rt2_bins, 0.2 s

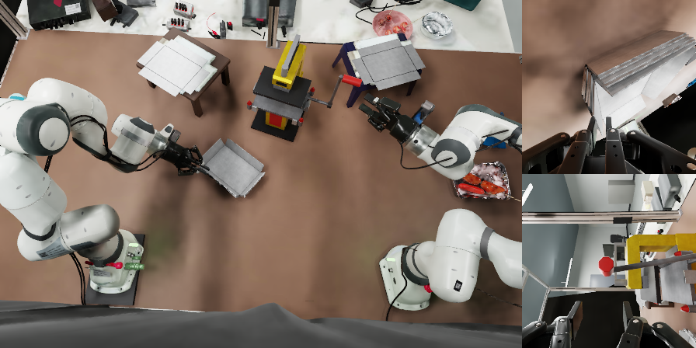R 450 -298 371, 61 79 0, 0 0 -100, 51. L 307 233 73, -25 -82 -51, 72 -51 48, 15. Camera -145 14 1286, 35 0 -94, 5 -100 2

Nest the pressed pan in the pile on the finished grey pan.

0 128 128 128 128 128 128 106 121 134 138 129 129 128 213
